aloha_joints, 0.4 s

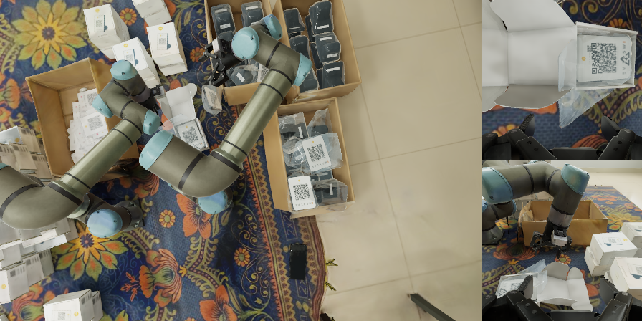R joints 45 -79 79 -46 -56 32, 481 -304 362, -1 81 -59, 100 0 -1, 87. L joints 47 -76 101 -104 -103 -138, 415 -56 149, -31 -4 -95, -94 -12 31, 88. Camera 68 -365 1240, 7 -1 -100, -21 -98 0
[0.824, -1.334, 1.768, -1.807, -1.806, -2.413, 1.00, 0.792, -1.373, 1.377, -0.811, -0.970, 0.553, 0.99]

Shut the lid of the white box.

[0.828, -1.300, 1.795, -1.866, -1.804, -2.409, 1.00, 0.792, -1.373, 1.377, -0.811, -0.970, 0.553, 1.00]
